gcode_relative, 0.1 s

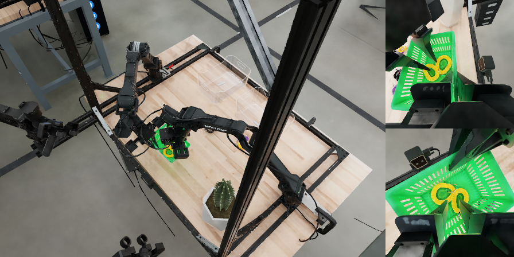R -227 17 116, -23 28 -93, 48 87 14, 23. L -291 53 129, 18 -63 -75, -98 -2 -22, 4. Camera -596 -547 1223, 37 43 -83, 76 -65 0

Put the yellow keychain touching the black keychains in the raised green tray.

T1 G91 G1 X0.4 Y-1.1 Z19.4 A0.2 B0.1 C-0.1 S23.0
T2 G91 G1 X0.0 Y0.0 Z0.0 A0.0 B0.0 C0.0 S0.0
